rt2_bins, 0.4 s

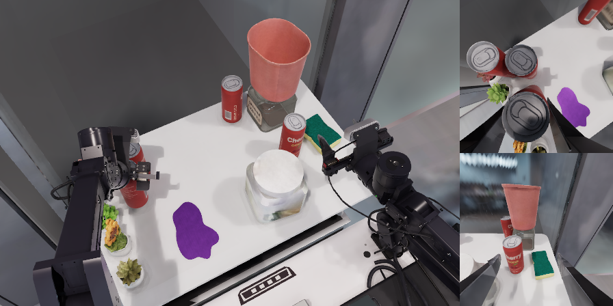R 244 -304 186, 99 -7 -14, -6 -100 6, 87. L 390 167 152, 41 -25 -88, -53 -85 -1, 58. Camera -153 191 1035, 47 -25 -85, -47 -88 0

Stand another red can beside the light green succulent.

0 128 128 128 128 128 128 2 143 144 111 129 128 127 208
